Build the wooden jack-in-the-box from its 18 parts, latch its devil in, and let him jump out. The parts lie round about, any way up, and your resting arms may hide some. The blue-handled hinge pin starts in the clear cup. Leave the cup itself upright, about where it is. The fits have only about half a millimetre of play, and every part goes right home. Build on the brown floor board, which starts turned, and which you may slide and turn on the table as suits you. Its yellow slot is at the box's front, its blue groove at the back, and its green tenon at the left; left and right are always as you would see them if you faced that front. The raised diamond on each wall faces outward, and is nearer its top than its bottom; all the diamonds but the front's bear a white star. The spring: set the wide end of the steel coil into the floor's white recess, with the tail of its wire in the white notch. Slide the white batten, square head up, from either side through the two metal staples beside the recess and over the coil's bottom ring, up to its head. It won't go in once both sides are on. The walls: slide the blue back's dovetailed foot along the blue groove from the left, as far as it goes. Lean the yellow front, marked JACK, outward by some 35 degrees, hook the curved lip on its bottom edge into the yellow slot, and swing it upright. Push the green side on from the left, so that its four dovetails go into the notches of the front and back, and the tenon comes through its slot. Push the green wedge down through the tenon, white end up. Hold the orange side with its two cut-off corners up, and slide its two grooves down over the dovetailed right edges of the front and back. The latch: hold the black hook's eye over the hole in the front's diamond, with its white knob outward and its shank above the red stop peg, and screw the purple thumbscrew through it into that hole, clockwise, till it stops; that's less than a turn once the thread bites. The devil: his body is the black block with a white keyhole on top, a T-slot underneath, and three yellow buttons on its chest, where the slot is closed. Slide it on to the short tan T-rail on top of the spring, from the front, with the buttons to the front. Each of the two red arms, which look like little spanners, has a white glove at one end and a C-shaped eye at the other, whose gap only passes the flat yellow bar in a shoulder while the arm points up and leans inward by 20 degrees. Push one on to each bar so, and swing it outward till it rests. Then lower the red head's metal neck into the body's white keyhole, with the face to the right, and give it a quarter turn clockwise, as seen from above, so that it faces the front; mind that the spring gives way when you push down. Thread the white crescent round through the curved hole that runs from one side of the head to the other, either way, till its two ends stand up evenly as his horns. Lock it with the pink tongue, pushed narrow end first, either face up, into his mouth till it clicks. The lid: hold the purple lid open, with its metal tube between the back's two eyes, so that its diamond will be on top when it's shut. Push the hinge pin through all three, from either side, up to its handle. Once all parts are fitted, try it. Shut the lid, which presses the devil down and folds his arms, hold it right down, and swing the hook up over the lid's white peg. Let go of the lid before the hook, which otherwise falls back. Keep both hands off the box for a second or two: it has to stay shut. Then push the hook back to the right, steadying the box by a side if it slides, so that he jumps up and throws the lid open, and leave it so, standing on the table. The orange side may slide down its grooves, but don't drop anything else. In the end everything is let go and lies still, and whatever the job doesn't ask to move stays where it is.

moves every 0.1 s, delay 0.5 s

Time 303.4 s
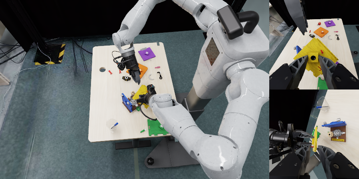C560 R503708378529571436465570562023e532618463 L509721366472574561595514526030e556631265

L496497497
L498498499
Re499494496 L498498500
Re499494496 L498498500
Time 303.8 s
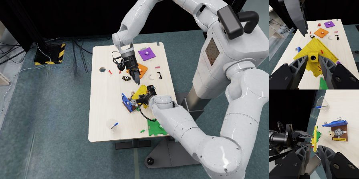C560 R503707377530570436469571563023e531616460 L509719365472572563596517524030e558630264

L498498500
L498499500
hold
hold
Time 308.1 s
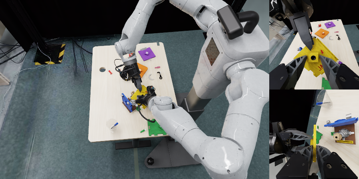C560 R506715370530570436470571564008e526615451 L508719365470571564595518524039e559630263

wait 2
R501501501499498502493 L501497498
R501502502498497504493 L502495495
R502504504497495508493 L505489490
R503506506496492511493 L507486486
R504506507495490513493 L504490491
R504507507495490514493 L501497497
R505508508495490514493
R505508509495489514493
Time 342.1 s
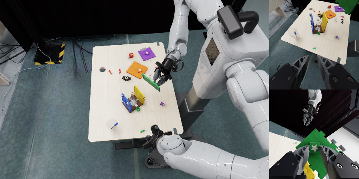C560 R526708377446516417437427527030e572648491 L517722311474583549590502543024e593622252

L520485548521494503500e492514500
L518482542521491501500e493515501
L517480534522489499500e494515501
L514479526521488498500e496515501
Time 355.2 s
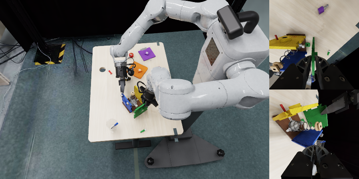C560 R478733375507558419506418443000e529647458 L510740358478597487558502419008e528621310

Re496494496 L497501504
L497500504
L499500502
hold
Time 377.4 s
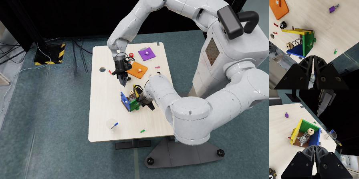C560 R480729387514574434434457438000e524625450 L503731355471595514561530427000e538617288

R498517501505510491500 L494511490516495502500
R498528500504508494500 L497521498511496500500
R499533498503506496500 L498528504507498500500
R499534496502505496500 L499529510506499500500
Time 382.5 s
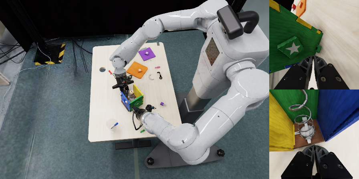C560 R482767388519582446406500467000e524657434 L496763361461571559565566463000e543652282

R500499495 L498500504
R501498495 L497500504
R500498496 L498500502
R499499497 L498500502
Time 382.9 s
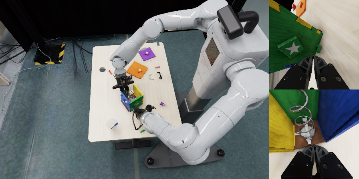C560 R482767388519582446406500467000e524657434 L496763361461571559565566463000e543652282

R499499498 L499500502501500500500
R500499498 L498499502
R500499497 L498498503
R501499496 L498498503
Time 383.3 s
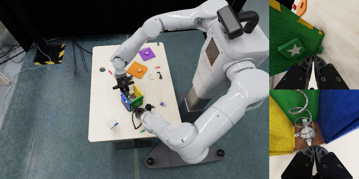C560 R483767386519582446406500467000e524656434 L495763362461571559565567463000e543652282

R501499495499499500500 L497498504
R501499495 L497497504
R501499495 L498497504
R501499494 L499497503
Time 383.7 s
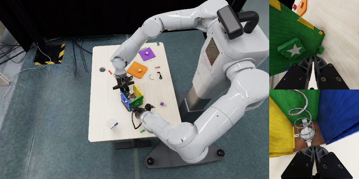C560 R483767386518582446405500467000e524656434 L495763363461571559565566464000e542652283

R501499494 L499497503
R501499494 L499497503
R502499494 L499497503
R502499494 L499497503
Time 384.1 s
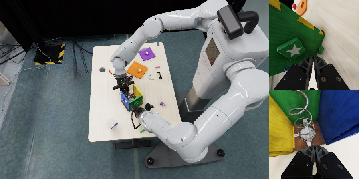C560 R483767386519582446406500467000e524656434 L494763363461571559566566464000e542652283

R501499495 L499497503
R502499495 L499497503
R502499495 L499497503
R502499495 L499497503
R502499495 L499497503
R502499495 L499497503
R500497497 L500496501
R499495500 L502495498
R497488507 L505493491
R493482513500500501500 L508492485
R492473516501499504526 L510490477499498498500
R494467515501498505526 L510487473499497496500
R495471512500498503519 L507489477499497497500
R495470510500498503500 L506488478499497497500
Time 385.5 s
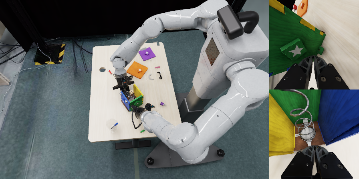C560 R483766387520582446406500466000e523654435 L495762363461570560565567464000e543651282

R498466509501497504500 L508485475499497495500
R497461509501497505500 L507482471499496495500
R496473506500498504500 L504488481499497497500
R497466509500497504500 L506484475499496496500
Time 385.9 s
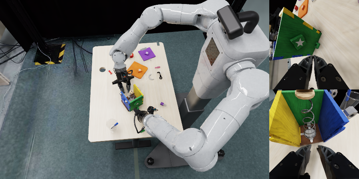C560 R482756391518583447407497464024e522644442 L498757355461571558568565466000e547646275

R499453512501495506500 L510476463499494494500
R498450507501493509500e515463524 L509471454499492493500
R500457501501492509500e515470520 L509470456499492493500
R503473490500491509500 L507473462499493494500
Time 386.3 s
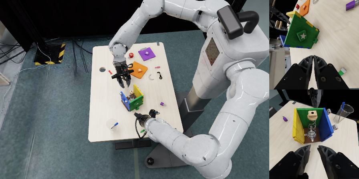C560 R482744394517584448409493459026e523632448 L501751345463574556573560468000e554639268

R504485485500491509500 L506476468499494495500
R507493484501491508500 L506479471499495496500
R508496482502490509500 L506480471499495496500
R509497479502488510500 L506480471499495496500
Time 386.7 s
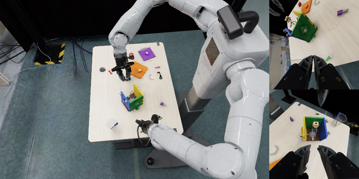C560 R483728398514586451414486451026e527620454 L505742331466579552581553473000e565632260

R508498483501491507500 L503484479500496498500
R508498481502490508500 L502489486500497499500
R509498476503487511500 L504492487499498498500
R513497471503485511500 L502495492
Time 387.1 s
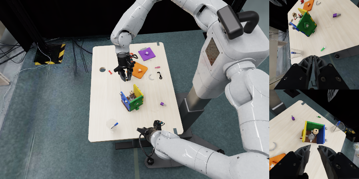C560 R485723392510588454424477439026e529614455 L508733317469582548587545479000e581629254

R513498472503485511500 L499497497
R513498472504484511500
R513498471504484510500
R513497470504484510500
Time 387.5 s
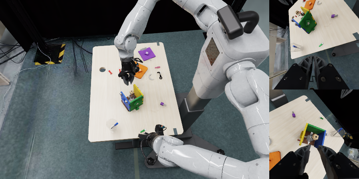C560 R489723385505591459438471427026e528610452 L510728309470584545589542483000e591631252

R512498472504484510500
R513498471504484510500e497496476
R512498471505484510500
R514498471505484509500
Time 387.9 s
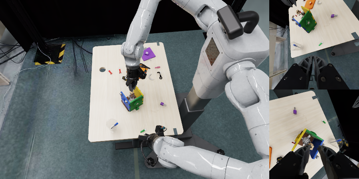C560 R494723375500594465460467414026e526607444 L510727308470584545590541484000e593631252

R513498472505484509500
R513498472506484509500
R513498471506483509500
R512502470506484508500
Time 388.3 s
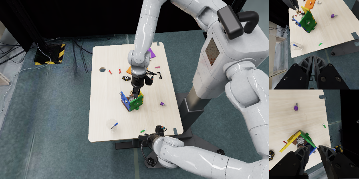C560 R499723364494595471486470406026e525604433 L510727308470584545590541484000e593631252

R510505471506485508500
R508515473505487507500
R506524475504490505500
R504523482503493503500
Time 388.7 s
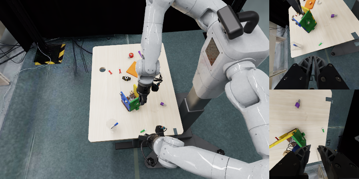C560 R505723353488597477511478403026e525603420 L510727308470584545590541484000e593631252

R503525485502495502500e496527485
R502530485502495502500e495533486
R505533482502495502500
R504522488502497501500
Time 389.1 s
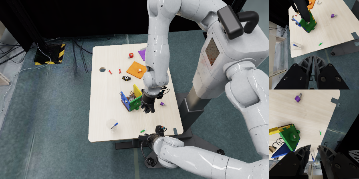C560 R509727343482597482532488406026e526605406 L510727308470584545590541484000e593631252

R502519490501498501500e497525495
R499519490501497502500e496528499
R504519489501498500500
R503515490501498500500
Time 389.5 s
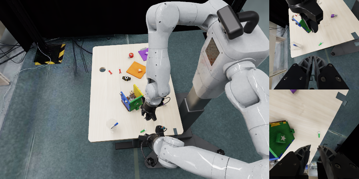C560 R510738336480597484541494409026e525615398 L510727308470584545590541484000e593631252

R501512492
R500509496500499501500e497519505
R500507496e496519508
R502507495499500499500
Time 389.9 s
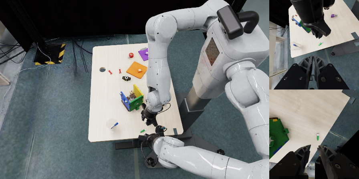C560 R510746332479597486545497411026e525625395 L510727308470584545590541484000e593631252

R501505496
R500504497500499500500
R499504497e498514506
R498504497e498517507
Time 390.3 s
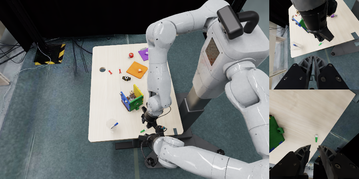C560 R511751330477597487548499412026e525631393 L510727308470584545590541484000e593631252

R501505496500501500500
R500503498
R500500498
R498499500
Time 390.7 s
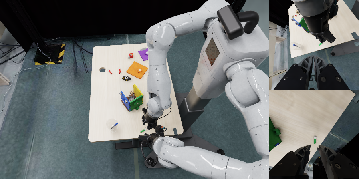C560 R511753329478597487549499413026e525635394 L510727308470584545590541484000e593631252

R498499500
R498499500
R498499499
hold
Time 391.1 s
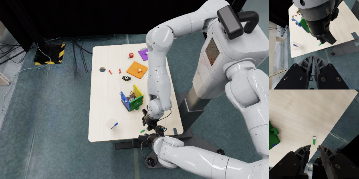C560 R512755328478597487549500413026e525639394 L510727308470584545590541484000e593631252

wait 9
R498507499
R497513498
R498519499
R498520499e503524503
R498518500e502524506
R501513500
R500510500
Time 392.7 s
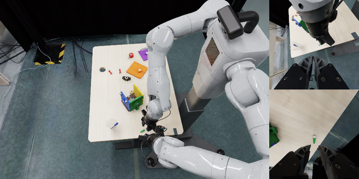C560 R510756327477596487549500413026e525640394 L510727308470584545590541484000e593631252

R499509500
R501509500e502513504
R501508501e501513506
R502506501
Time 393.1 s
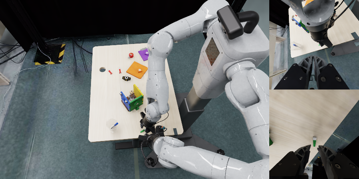C560 R509762326477596487549500413026e527647394 L510727308470584545590541484000e593631252

R500505501
R500506501
R500506500
R502505501e502510505
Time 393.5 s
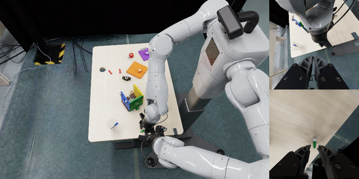C560 R508765326476596487549500413026e528651394 L510727308470584545590541484000e593631252

R501503501500500499474e501509506
R503502501499501498474
R501501501500500499487
R501501501500500500494
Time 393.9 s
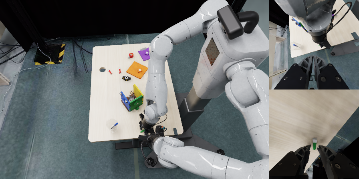C560 R508767326477596487549500413026e528654395 L510727308470584545590541484000e593631252

R501501501500500500494
R501501501500500500494
R501501501
R501501501
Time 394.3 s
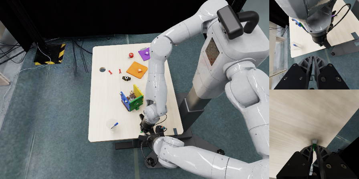C560 R508767326478597487549499413008e528656396 L510727308470584545590541484000e593631252

R501501501
R501501501
R501501501
hold
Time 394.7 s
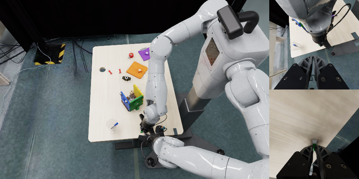C560 R508767325477596486549499413008e528655396 L510727308470584545590541484000e593631252

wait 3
R501492501 L500500500500500500524
R500483500 L500500500500500500524
R497473501 L500500500500500500517
R496471503
R496474504
R497480502e493492513
R497484503e495495513
R499487503
R498489503
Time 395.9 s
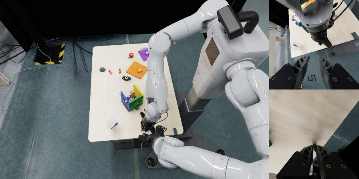C560 R509761327478597487549500413008e526652399 L510727308470584545590541484023e593631252

R498490503
R498492502
R498493501
R498493501
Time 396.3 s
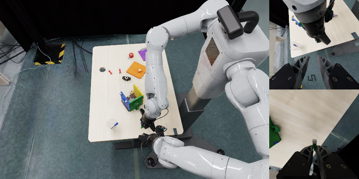C560 R508754329478597487549500413008e523648403 L510727308470584545590541484023e593631252

R498493501
R497493501
R498494501
R498496500
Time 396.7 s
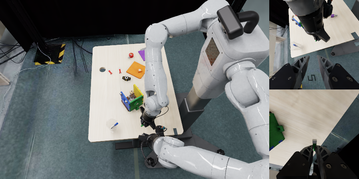C560 R508751330478597487549500413008e522646405 L510727308470584545590541484023e593631252

R498498499
R498498498
R498498498
R499498498
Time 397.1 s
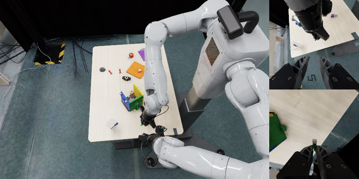C560 R508750332478597487549500413008e522645407 L510727308470584545590541484023e593631252

R499498498
R499498498
R499498498
R499498498
R499498499
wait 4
R501500502499501498494e499502505
R506499507497505492494e498506516
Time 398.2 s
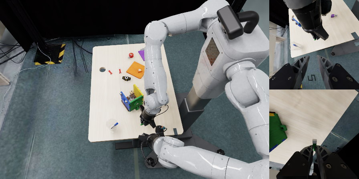C560 R507749331477597487549499413008e521644408 L510727308470584545590541484023e593631252

R512497514496511484494e497512530
R514491519494515478494e498517543
R511484523491518474494e502520555
R505476527488519473494e507520563
R497468531485519474494e514519567
R490463537484519478494e521516568
R482461542485518482494e526512564
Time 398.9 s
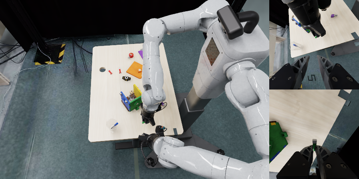C560 R511747335491598484538489408007e521647416 L510727308470584545590541484023e593631252

R481462543486515487494e528508556
R481466541487513491494e527504547
R486474535491509495494e523501535
R491485523495505498494e515500521
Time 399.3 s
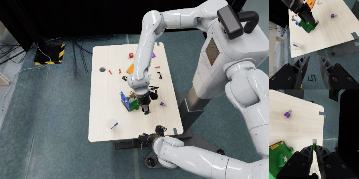C560 R513736346521591465505463407007e525654440 L510727308470584545590541484023e593631252

R497494509498502499494e506500508
R500500502
hold
hold
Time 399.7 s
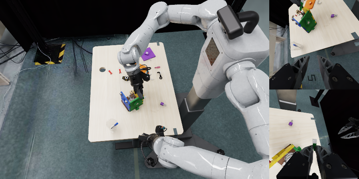C560 R506721362527578444480448417007e534657460 L510727308470584545590541484023e593631252

hold
L497496509499503502500e495498500
L490485533497512507500e481493502
L487472568495523513500e462488506
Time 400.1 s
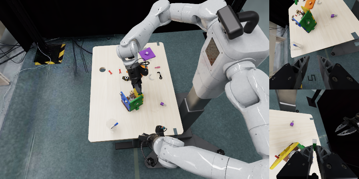C560 R504718366527576441477445420007e537657465 L510727308470584545590541484023e592631252

L493464598496531516500e450488510
L508462614500534517500e447494515
L520465606503530515500e454499516
L521476571504519509500e470501512
L511489531503508504500e488501505
L503498507
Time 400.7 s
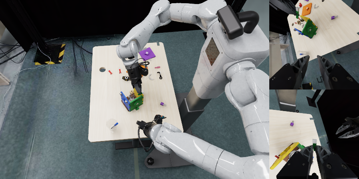C560 R504719366527576441476445420007e537657465 L506719326469583547578551463023e584628253

hold
hold
hold
hold
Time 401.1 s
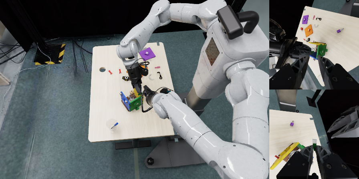C560 R504719366527576441477445420007e537657465 L511707360473576559551564442023e568627258

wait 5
L498504504
L497508507
L496511508
L495511508500501500500
L495510507
L497506504
L498505503
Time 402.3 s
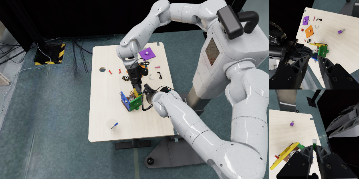C560 R504719366527576441477445420007e537657465 L512708362473575560550564442024e566627259

L497505504
L497505503
L497504502
L498503502
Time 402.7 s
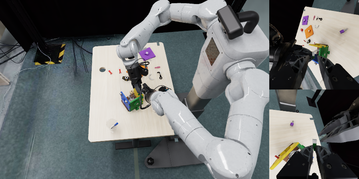C560 R504719366527576441477445420007e537657465 L510712365473575560550564442024e561628262

L498503502
L498503502
L497503502
L498501501500500500476
